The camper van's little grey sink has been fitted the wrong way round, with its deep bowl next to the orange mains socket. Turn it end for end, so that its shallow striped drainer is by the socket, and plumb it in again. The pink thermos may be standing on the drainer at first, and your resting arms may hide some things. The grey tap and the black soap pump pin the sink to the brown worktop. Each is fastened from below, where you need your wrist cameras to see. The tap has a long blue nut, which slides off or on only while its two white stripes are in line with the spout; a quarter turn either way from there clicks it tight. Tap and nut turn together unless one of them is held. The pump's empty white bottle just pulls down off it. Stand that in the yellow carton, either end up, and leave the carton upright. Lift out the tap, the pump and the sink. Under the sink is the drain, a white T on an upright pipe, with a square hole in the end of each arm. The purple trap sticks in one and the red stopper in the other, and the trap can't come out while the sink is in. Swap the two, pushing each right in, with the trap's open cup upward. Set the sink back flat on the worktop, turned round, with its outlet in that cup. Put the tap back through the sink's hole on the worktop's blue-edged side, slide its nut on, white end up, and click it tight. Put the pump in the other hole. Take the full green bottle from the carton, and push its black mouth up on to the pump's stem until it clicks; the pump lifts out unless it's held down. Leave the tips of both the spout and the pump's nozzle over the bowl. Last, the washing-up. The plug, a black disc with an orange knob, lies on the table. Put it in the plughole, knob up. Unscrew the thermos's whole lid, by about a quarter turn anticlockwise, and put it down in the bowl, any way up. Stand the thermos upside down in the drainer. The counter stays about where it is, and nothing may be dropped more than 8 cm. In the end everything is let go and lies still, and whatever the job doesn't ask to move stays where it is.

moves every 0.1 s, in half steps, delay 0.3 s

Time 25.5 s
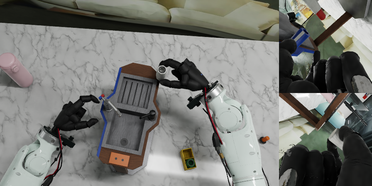C570 R514709344403482482518500402024e577708237 L464734319598483497503500600049e397713212

R487502513
R496504506
R498512502
R500514502
R498512502
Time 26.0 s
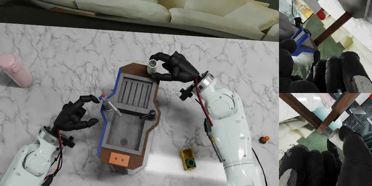C570 R509711349404482478523499403024e571705245 L464734319598483497503500600049e397713212

R500512504
R500512502
R500508502500498500490
R500508500
R500508500
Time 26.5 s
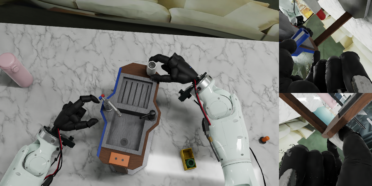C570 R509714349404482478523500403024e570705246 L464734319598483497503500600049e397713212

R500506498
R500506498
R500506498
R502506498
R502506498
R500506498
R500506498
R500506498
R502506498
R502506498
R500506498
R500506498
R500506498
R502508498
R502512498500500496490
R502512498500500496514
R502512498
R502512498
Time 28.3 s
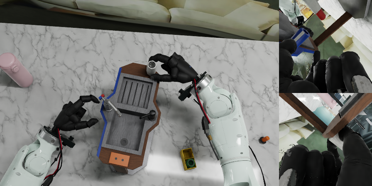C570 R509714349404482477524501403024e569705247 L464734319598483497503500600049e397713212

R500504498498500500490
R500502498500500500489
R500504498500500500495
R502506500
R502506500
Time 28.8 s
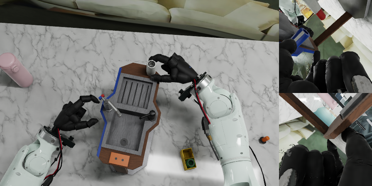C570 R509714349404483477524500403026e570705247 L464734319598483497503500600049e397713212

R502506500
R502506500498500498521
R502506500498500498521
R500502498500500500511
R502496502
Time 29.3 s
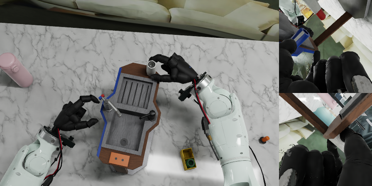C570 R509715349404483477524500403033e569705247 L464734319598483497503500600048e397713212

R502494502
R502494502
R502492502
R513486507505500490500
R523478510508498479500
